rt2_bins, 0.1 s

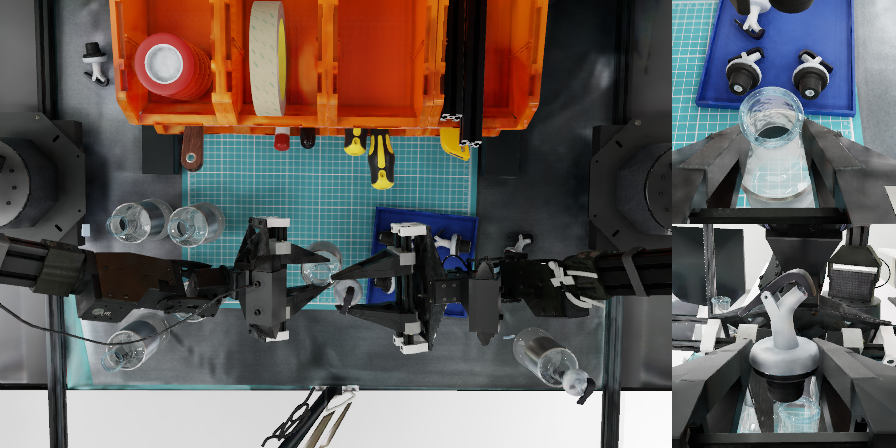R -124 -12 206, -5 98 17, 100 4 5, 31. L -114 20 125, 0 -84 -54, -100 1 -2, 25. Camera -1 4 866, -7 0 -100, 1 -100 0

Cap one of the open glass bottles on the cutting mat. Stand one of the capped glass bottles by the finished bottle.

0 128 132 126 128 129 128 164 128 128 128 128 128 128 198
